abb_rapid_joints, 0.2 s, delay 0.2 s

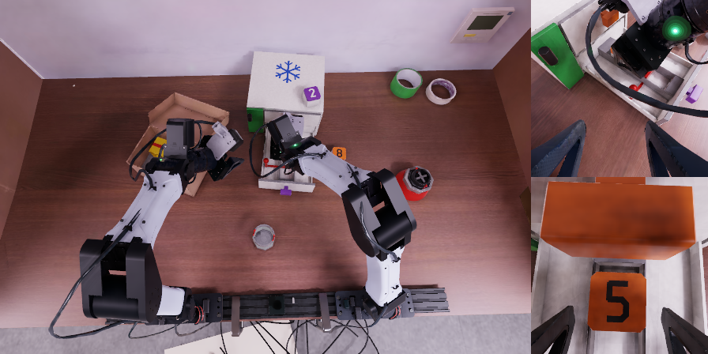R joints 29 120 81 -22 18 30, 455 -49 49, 55 -4 -83, -8 -100 -1, 71. L joints -6 92 60 -20 38 39, 383 108 151, 42 -66 -62, -85 -53 0, 48. Camera 29 34 894, 36 -1 -93, -2 -100 0
T_ROB_R: MoveAbsJ [28.7,120.0,81.0,-22.2,17.9,29.8], vmax, fine, tool0;
T_ROB_R: g_MoveTo 71.1;
T_ROB_L: MoveAbsJ [-6.4,92.3,59.5,-19.7,37.8,39.0], vmax, fine, tool0;
T_ROB_L: g_MoveTo 48.4;

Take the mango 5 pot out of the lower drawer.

T_ROB_R: MoveAbsJ [28.7,121.3,83.0,-21.7,19.8,29.9], vmax, fine, tool0;
T_ROB_R: g_MoveTo 71.9;
T_ROB_L: g_MoveTo 48.0;
